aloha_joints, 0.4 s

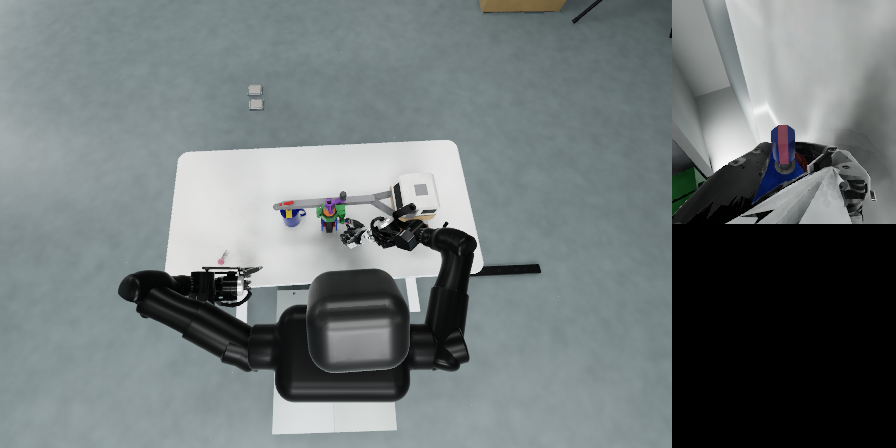R joints 84 -14 -28 75 119 -23 -3, 444 -31 44, 78 48 -39, -45 1 -89, 19, tips -17 122 198, -18 161 214, -29 117 165, -49 121 160, -70 124 156. L joints -95 63 55 -128 -40 44 -5, 260 294 55, 54 -54 -64, 6 79 -61, 36, tips 19 102 206, 21 169 209, 30 114 158, 51 119 153, 72 125 149. Camera 2 26 1207, 35 -1 -94, 0 -100 1
[-1.652, 1.101, 0.958, -2.227, -0.692, 0.772, -0.089, 0.36, 0.019, 0.102, 0.206, 0.021, 0.169, 0.209, 0.030, 0.114, 0.158, 0.051, 0.119, 0.153, 0.072, 0.125, 0.149, 1.463, -0.239, -0.483, 1.306, 2.083, -0.400, -0.044, 0.20, -0.017, 0.122, 0.198, -0.018, 0.161, 0.214, -0.029, 0.117, 0.165, -0.049, 0.121, 0.160, -0.070, 0.124, 0.156]

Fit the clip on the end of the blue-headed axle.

[-1.789, 0.989, 1.127, -2.207, -0.732, 0.759, -0.144, 0.34, 0.019, 0.103, 0.206, 0.021, 0.168, 0.209, 0.030, 0.114, 0.157, 0.051, 0.119, 0.153, 0.072, 0.125, 0.149, 1.463, -0.239, -0.483, 1.306, 2.083, -0.400, -0.044, 0.00, -0.017, 0.121, 0.198, -0.018, 0.161, 0.214, -0.029, 0.117, 0.165, -0.049, 0.121, 0.160, -0.070, 0.124, 0.156]
